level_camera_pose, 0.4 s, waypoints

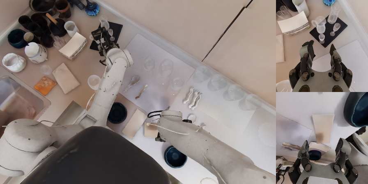R 116 878 45, 0 100 -1, -9 -1 -100, 94. L -167 834 480, -37 64 67, 88 0 48, 49. Camera 955, 0 97 26, 100 0 0
R529720261500600499491499400094 L458709370463564567588500548049

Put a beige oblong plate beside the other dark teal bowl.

R528736261500600504492504400095 L458708371461564567587500550048
